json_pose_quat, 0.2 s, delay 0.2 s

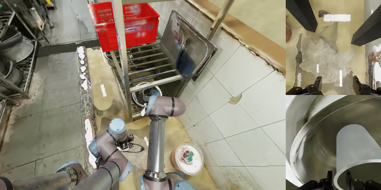R 845 -216 331, 61 -4 -79, 10 100 2, 28. L 270 71 566, -13 -2 -99, -29 96 1, 62. Camera 133 -9 1432, 53 -8 -85, -8 -100 4
{"right": {"position": [0.845, -0.216, 0.331], "rotation": [0.321, 0.049, 0.946, -0.006], "gripper": 0.028}, "left": {"position": [0.270, 0.071, 0.566], "rotation": [0.067, 0.145, -0.987, 0.002], "gripper": 0.062}}

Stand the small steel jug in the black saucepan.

{"right": {"position": [0.833, -0.215, 0.346], "rotation": [0.320, 0.049, 0.946, -0.005]}}
